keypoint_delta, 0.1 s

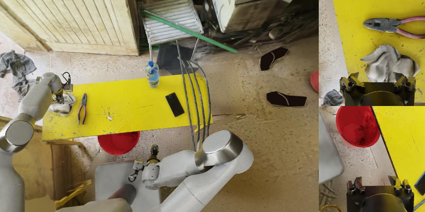R -40 1087 22, -4 93 37, 25 -35 90, 67. L -627 1149 370, -26 96 6, 3 7 -100, 88. Camera 1199, 0 97 26, 100 0 0

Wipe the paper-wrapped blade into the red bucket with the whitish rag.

R500500500499502495501499504 L500506501499499499500499499
